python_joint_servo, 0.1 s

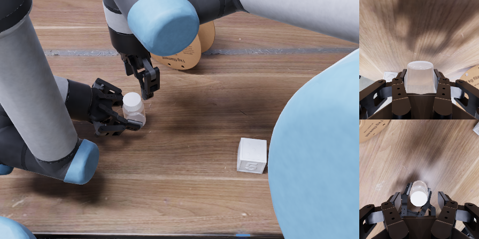R joints -153 -88 115 -118 -90 86, 350 84 159, 0 0 -100, -85 -52 0, 62. L joints -196 -62 153 -213 -138 -130, 339 105 58, 14 -81 -57, 98 17 -1, 42. Camera -122 -1 722, 56 1 -83, 1 -100 0
right.servo_j([-2.662, -1.530, 2.016, -2.060, -1.570, 1.509])
right.gripper.move(0.062)
left.servo_j([-3.413, -1.081, 2.668, -3.710, -2.404, -2.269])
left.gripper.move(0.042)

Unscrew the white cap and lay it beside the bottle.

right.servo_j([-2.616, -1.502, 2.022, -2.093, -1.570, 1.569])
left.gripper.move(0.002)
